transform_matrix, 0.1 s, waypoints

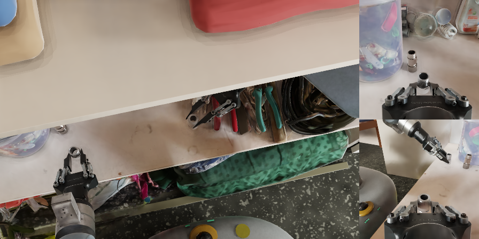R 397 -35 61, -36 79 -50, 91 41 0, 26. L 386 251 34, 81 2 -58, 3 -100 0, 26. Camera 136 55 1003, 28 -6 -96, -22 -98 0
right matrix: -0.205 0.912 -0.357 0.397 0.452 0.411 0.791 -0.035 0.868 0.001 -0.497 0.061; gripper: 0.026
left matrix: 0.581 0.025 0.814 0.386 0.012 -1.000 0.022 0.251 0.814 -0.003 -0.581 0.034; gripper: 0.026

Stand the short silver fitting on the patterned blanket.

right matrix: -0.202 0.913 -0.356 0.396 0.448 0.409 0.795 -0.035 0.871 0.001 -0.492 0.060; gripper: 0.000
left matrix: 0.576 -0.025 0.817 0.409 -0.009 -1.000 -0.023 0.214 0.817 0.006 -0.576 0.037; gripper: 0.000
